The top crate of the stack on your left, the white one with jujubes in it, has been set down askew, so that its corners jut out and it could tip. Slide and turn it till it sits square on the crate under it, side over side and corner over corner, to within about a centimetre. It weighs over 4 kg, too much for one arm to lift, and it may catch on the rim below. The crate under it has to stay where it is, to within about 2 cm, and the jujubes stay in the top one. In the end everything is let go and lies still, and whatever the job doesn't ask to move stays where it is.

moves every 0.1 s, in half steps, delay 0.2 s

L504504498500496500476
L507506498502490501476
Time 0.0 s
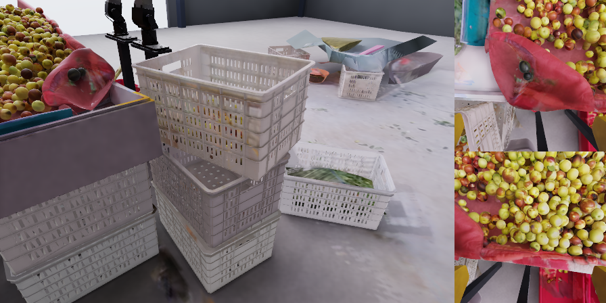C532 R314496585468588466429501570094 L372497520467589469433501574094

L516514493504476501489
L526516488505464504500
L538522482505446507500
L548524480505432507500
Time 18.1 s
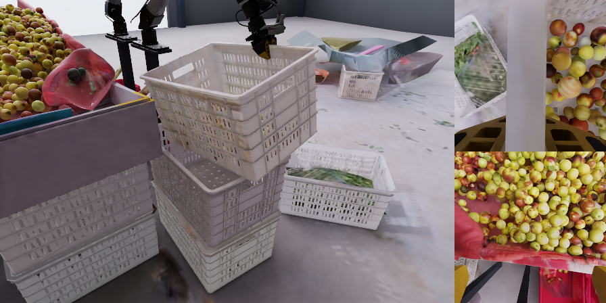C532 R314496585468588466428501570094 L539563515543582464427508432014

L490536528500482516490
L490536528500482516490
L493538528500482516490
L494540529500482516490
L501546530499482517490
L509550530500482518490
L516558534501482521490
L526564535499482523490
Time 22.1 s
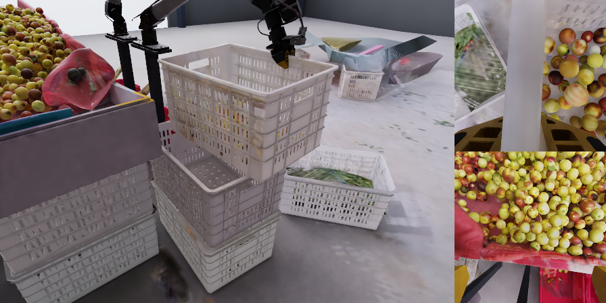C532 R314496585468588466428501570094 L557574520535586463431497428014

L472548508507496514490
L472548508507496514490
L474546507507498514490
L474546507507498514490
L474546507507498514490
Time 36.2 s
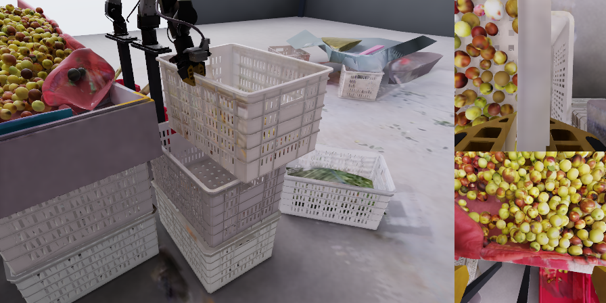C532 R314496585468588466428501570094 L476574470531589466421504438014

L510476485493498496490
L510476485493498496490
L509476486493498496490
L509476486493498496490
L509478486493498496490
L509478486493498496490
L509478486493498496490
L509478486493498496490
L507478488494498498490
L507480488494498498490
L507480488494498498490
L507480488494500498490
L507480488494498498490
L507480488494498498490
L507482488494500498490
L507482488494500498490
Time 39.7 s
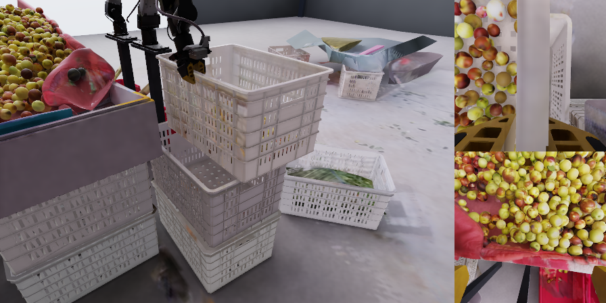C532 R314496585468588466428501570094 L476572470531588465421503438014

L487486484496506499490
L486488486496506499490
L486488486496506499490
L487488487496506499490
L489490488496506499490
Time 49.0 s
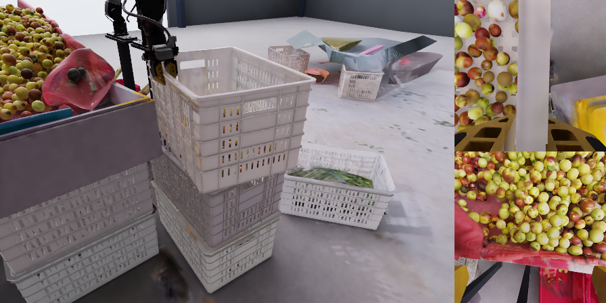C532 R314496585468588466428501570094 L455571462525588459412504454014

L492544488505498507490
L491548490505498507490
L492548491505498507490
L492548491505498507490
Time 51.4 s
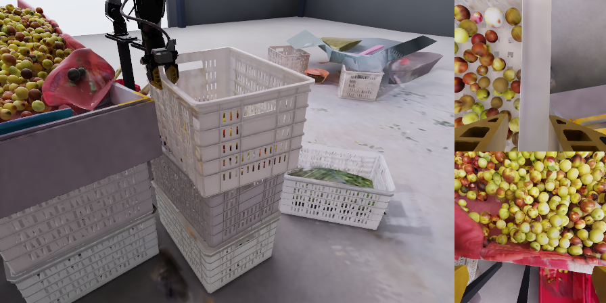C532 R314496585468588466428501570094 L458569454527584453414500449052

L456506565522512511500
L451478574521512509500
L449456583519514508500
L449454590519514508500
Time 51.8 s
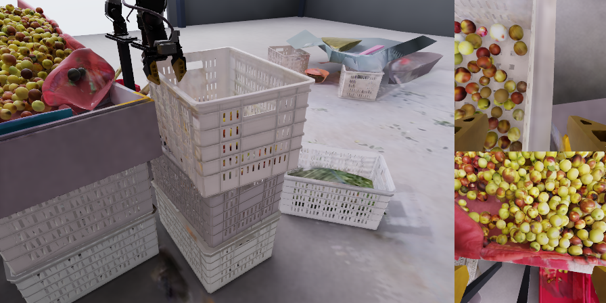C532 R314496585468588466428501570094 L458564455527584454415499448057

L485490672529482519513
L524522746537450531513
L542544772538428539506
L536546748532422540500
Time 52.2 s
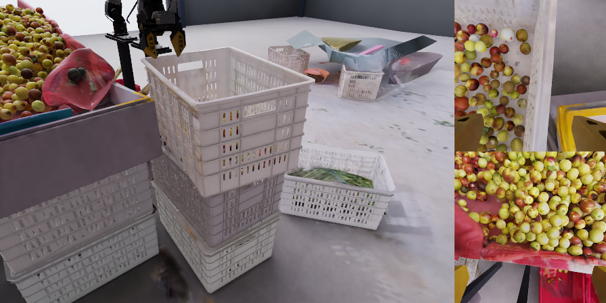C532 R314496585468588466428501570094 L461550472529586458422496438069

L507550717528424541500
L494556705528426544500
L485554690524424546500
L477552678522424549500
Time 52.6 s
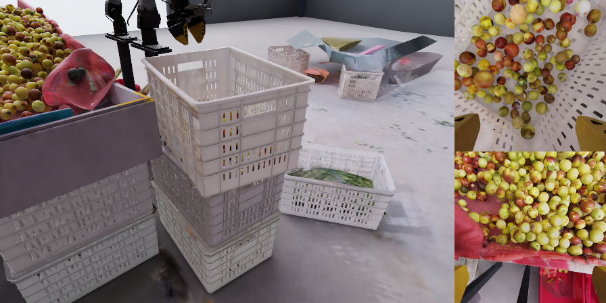C532 R314496585468588466428501570094 L475549508531593482468492406069

L467550662518424551500
L463548651513424553500
L460544630509430552500
L461540610503434549500
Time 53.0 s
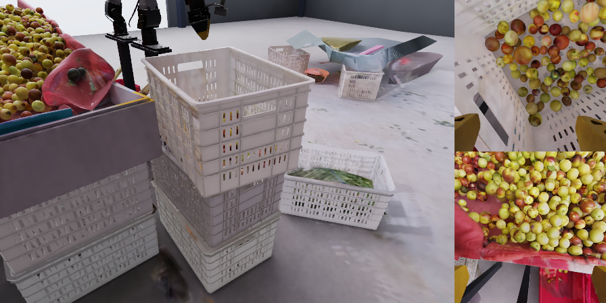C532 R314496585468588466428501570094 L481550529522598495512493401069

L456536575503452544500
L453534550501468540500
L443538528503488537500
L436540517504500532500
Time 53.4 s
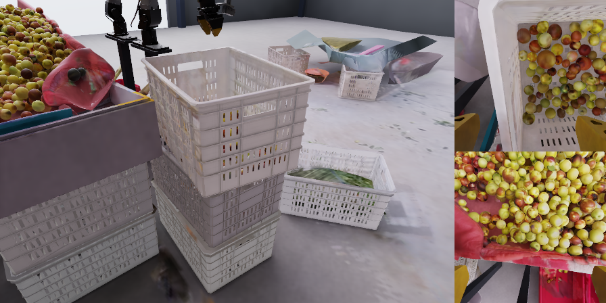C532 R314496585468588466428501570094 L485550543513599498547492412069

L433540512506508531500
L433540512506510531500
L433540512507512532500
L432538513507512532500
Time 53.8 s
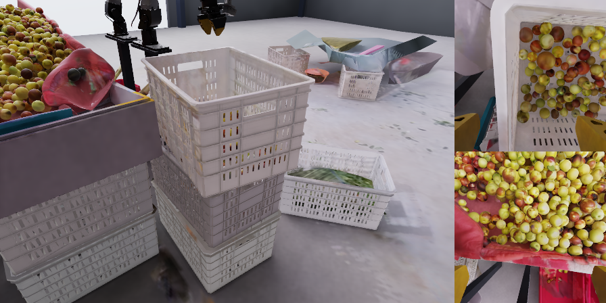C532 R314496585468588466428501570094 L486550543512599498551492414069

L441536511507510526500
L457528508504510517500
L472518505504506511500
L485508503502504507500
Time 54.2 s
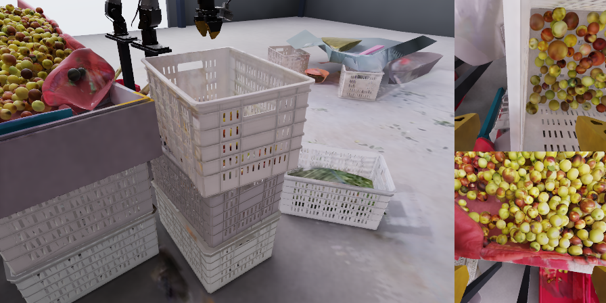C532 R314496585468588466428501570094 L479554545501600500549499413069

L493504502
L496502499
hold
hold
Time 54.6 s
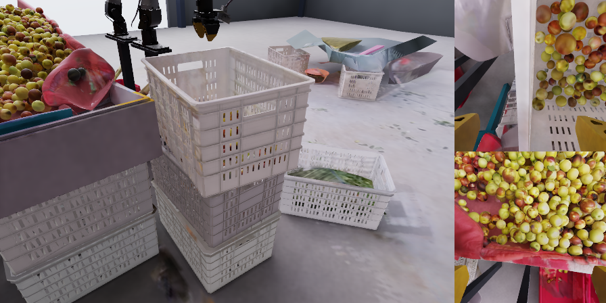C532 R314496585468588466428501570094 L478555545499600500548500412069

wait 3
L499526502
L499552504
L498574506500500500494
L499580504500500500494
L500568503500500500485
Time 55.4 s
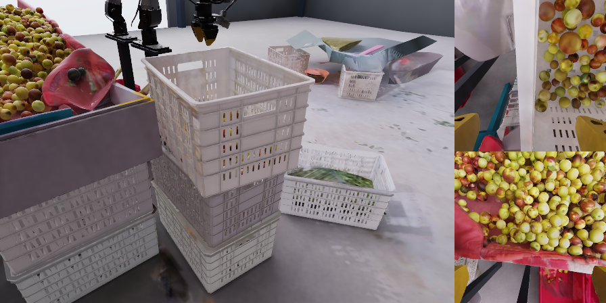C532 R314496585468588466428501570094 L477564546498600500548501412065

L502556504500500500488
L504536501500500497480
L507522501500500497485
L508508499500498497460
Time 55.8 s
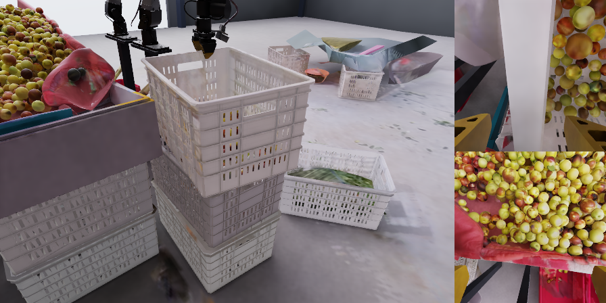C532 R314496585468588466428501570094 L476573546497600501548502412044

L508504499500498497462
L507500504501498496483
L506500508503498497486
L506500508503498497486
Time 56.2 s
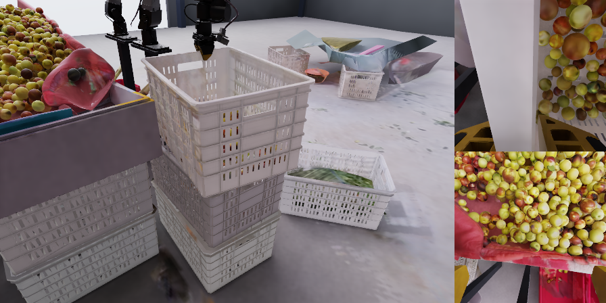C532 R314496585468588466428501570094 L476574545498600499547500412014

L506500508503498497486
L505500507
L503500505
L503500505
L502500507
L502500507
L502500507
L501500506
L501500506
L501500506
L501500506
L502500504
L502500504
L502500504
L504490511503488500490
L504480517503478500490
L500478528501466498490
L494476542503454497490
L484476544504454498490
L481476544504454498490
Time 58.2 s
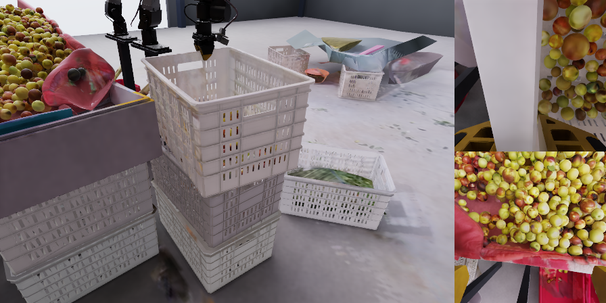C532 R314496585468588466428501570094 L476574545498600498549499413014

L484476538505456497490
L485476534505458497490
L489476532504458495490
L490476531504460495490
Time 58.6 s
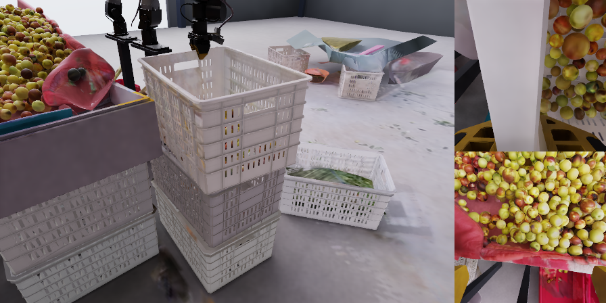C532 R314496585468588466428501570094 L471574548497600498554500416015

L491474529504460495490
L493474528505460494490
L494474526505462494490
L495474525505462494490
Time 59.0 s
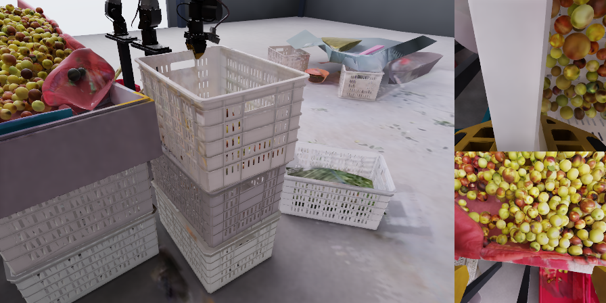C532 R314496585468588466428501570094 L466574550496600498558501419015

L498476522505464494490
L502474520504464493490
L506482515504466493490
L507488511505466494490
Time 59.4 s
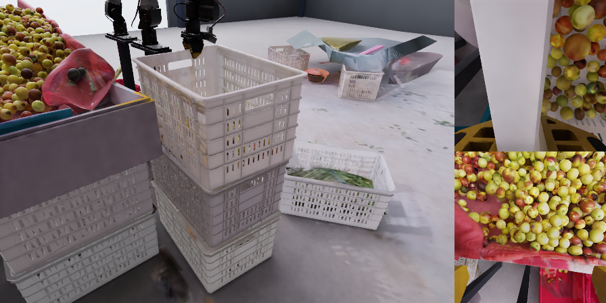C532 R314496585468588466428501570094 L464574551496600498560501420015

L507496498504482495490
L505504488502496494490
L503504484502502494490
L497506482501506498490
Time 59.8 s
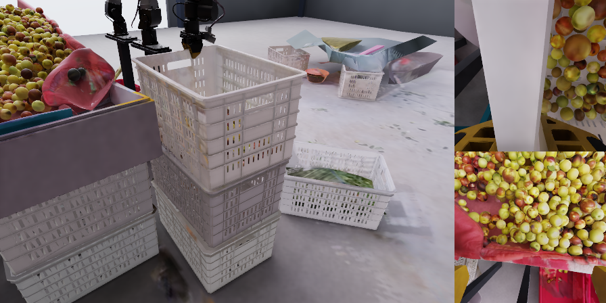C532 R314496585468588466428501570094 L464574552497600500560502420015

L498506483
L498506483
L498506483
L498506483
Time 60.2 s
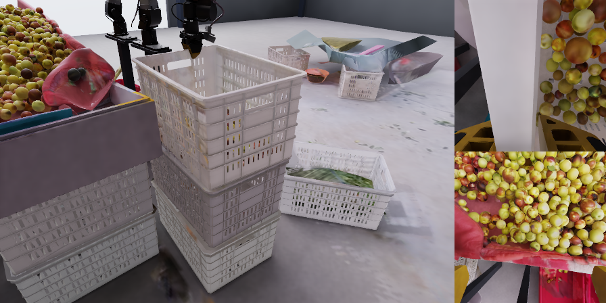C532 R314496585468588466428501570094 L464574552499600502559502419015

L498506483
L498506483
L498506483
L498506483
L498506483
L498506483
L498506483
L498506483
L498506483
L498500480499500502490
L498492477500498500490
L499494479
L502494476
L502494476
L502494476494498501490
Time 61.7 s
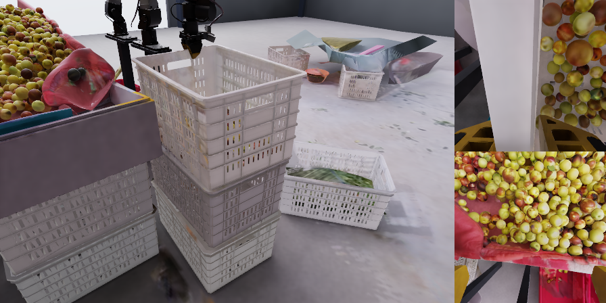C532 R314496585468588466428501570094 L464574552500600505559504419015

L502494476493498502490
L502494476493498502490
L502494476493498502490
L502494476493498502490
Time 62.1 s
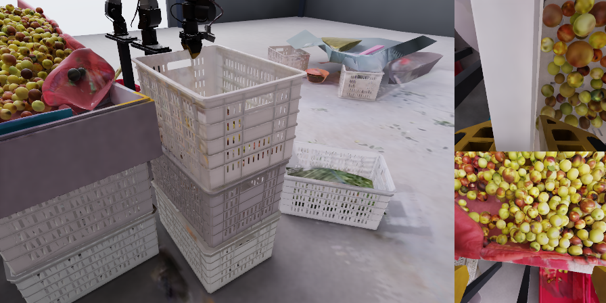C532 R314496585468588466428501570094 L464574552500600505559504419015

L504494477493498502490
L504494477492498504490
L502494476492498504490
L502494476492498504490
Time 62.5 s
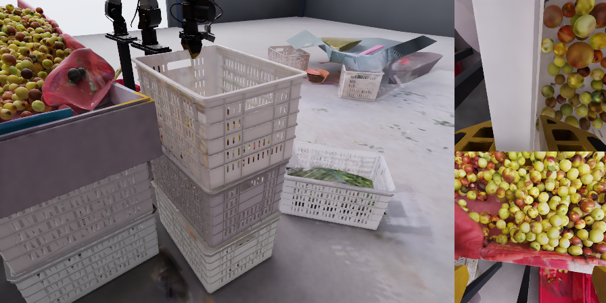C532 R314496585468588466428501570094 L464574552500600507559505419015

L504494477492498504490
L504494477490498502490
L504494477490498502490
L502494476492498504490
L502494476492498504490
L504494477490498502490
L504494477490498502490
L502494476490498502490
L504494477490498502490
L504494477490498502490
L504494477490498502490
L502494476490498502490
L504494477490498502490
L502494476490498502490
L504494477490498502490
L504494477490498502490
L502494476490498502490
L502494476490498502490
L504494477490498502490
L504494477490498502490
L502494476490498502490
L502494476490498502490
L504494477490498502490
L504494477490498502490
L504494477490498502490
L507480472490498502490
L513466469490498502490
L518464463490498502490
L523462457489498501490
L520468457487498500490
L520472457486498498490
L519482461484496497490
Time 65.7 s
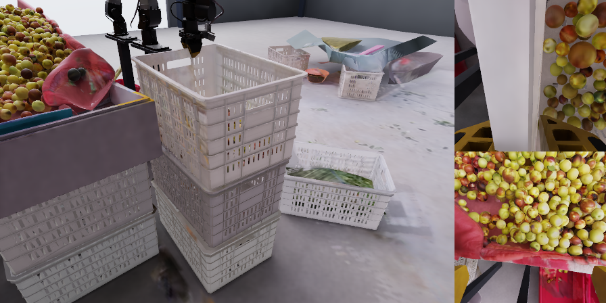C532 R314496585468588466428501570094 L463572551498600509558509419016

L518490466484496497490
L515500476484496497490
L507510485484496497490
L501506493486496498490
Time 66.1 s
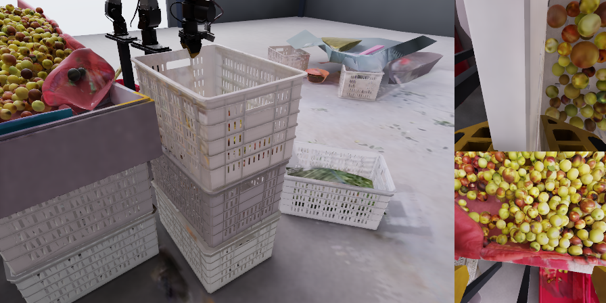C532 R314496585468588466428501570094 L463573550498600510558509419016

L497506497484498500490
L495506496486498501490
L495506496489498504490
L495506496492500504490
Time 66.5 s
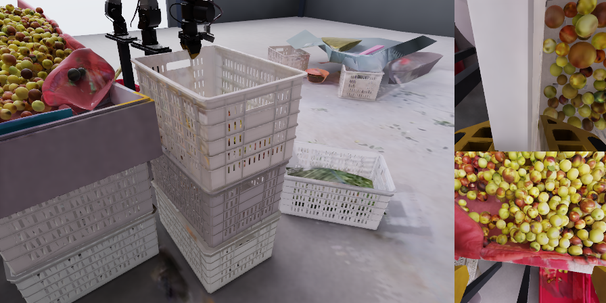C532 R314496585468588466428501570094 L463574550500600507559505420015

L495506496491500505490
L495506496492500504490
L495506496492500504490
L495506496491500505490
L495506496491500505490
L495506496492500504490
L495506496492500504490
L495506496491500505490
L495506496491500505490
L495506496492500504490
L496502499496500502540
L496500502502500501540
L497490500495502503540
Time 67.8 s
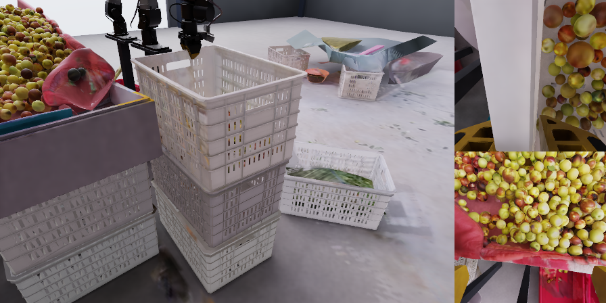C532 R314496585468588466428501570094 L463574550500600506559505420027

L501482496485504506522
L501452493483504504514
L503422484483506502500
L515398473481506495500
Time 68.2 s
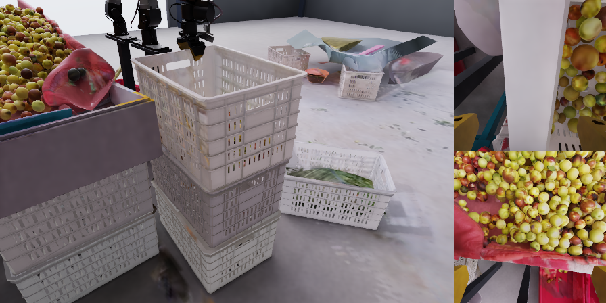C532 R314496585468588466428501570094 L461573553497600509560509421075

L526390469481504492500
L520404473481504495500
L518420476483504496500
L512448479484504497500
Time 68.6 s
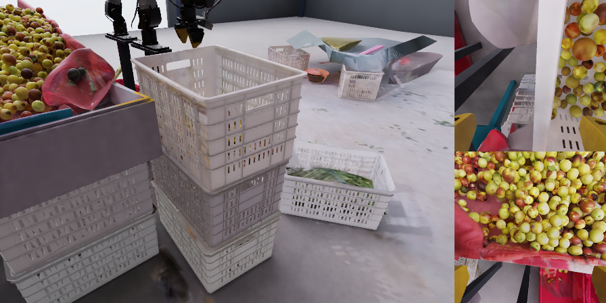C532 R314496585468588466428501570094 L462558553497600507560508420075

L509466479485504496500
L507476480484504497500
L505478481486504498500
L505478481486504498500
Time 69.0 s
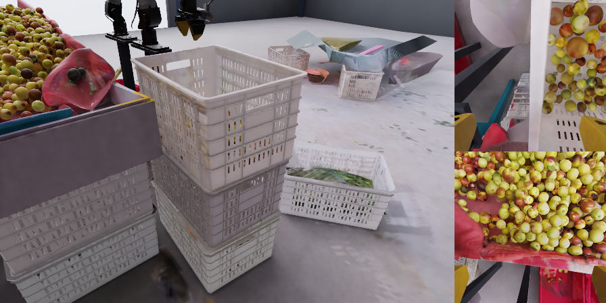C532 R314496585468588466428501570094 L463555552498600507560507420075

L507478482486504498500
L507482485487502497500
L503490490493502499500
L499496494
hold
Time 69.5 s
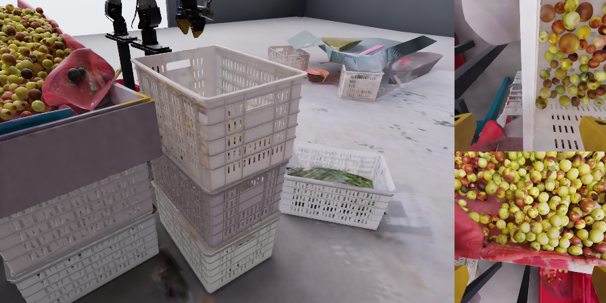C532 R314496585468588466428501570094 L463552550499600501559502419075

hold
hold
hold
hold
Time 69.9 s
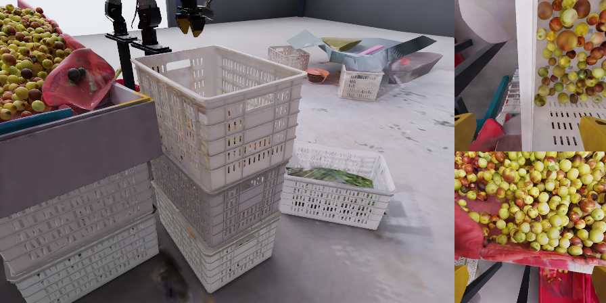C532 R314496585468588466428501570094 L463552550499600500558501419075

hold
hold
hold
hold
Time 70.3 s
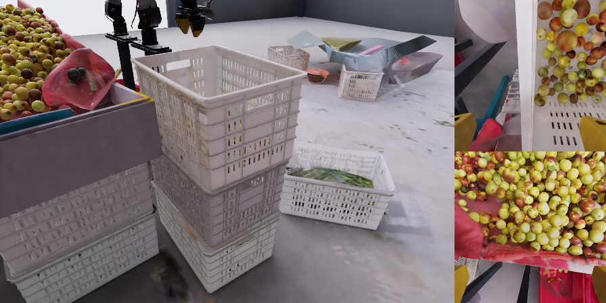C532 R314496585468588466428501570094 L463552550499600500558501419075

hold
hold
hold
hold
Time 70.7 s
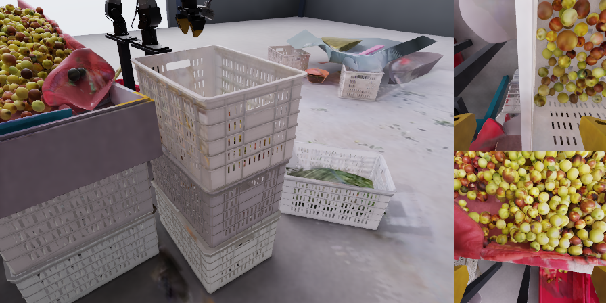C532 R314496585468588466428501570094 L463552550499600500558501419075

hold
hold
hold
hold
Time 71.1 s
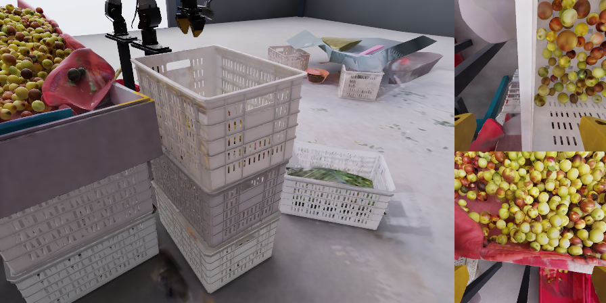C532 R314496585468588466428501570094 L463552550499600500558501419075

done
